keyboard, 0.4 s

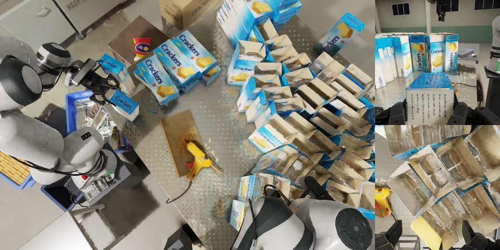R 287 777 -75, 0 100 -1, 63 0 -78, 89. L -296 917 358, 82 18 -55, -56 1 -83, 57. Camera 1173, 0 97 26, 100 0 0

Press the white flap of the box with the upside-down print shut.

R> x1 L> a9 f2 w11 q1 x1
